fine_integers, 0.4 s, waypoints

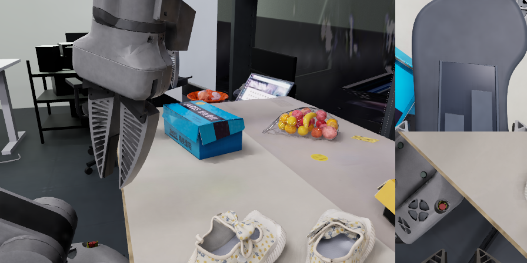R 326 -339 176, -17 12 -98, 76 -61 -21, 23. L 410 313 152, -9 -12 -99, -79 62 -1, 84. Camera 372 -697 358, 14 93 -35, 99 -15 0
32563,-33871,17577,-26582,-12812,1504,2282,40956,31271,15233,13147,-27061,1090,8395

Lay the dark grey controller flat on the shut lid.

32576,-33844,17581,-26582,-12817,1495,2402,45199,25804,15281,18974,-23622,1411,7336
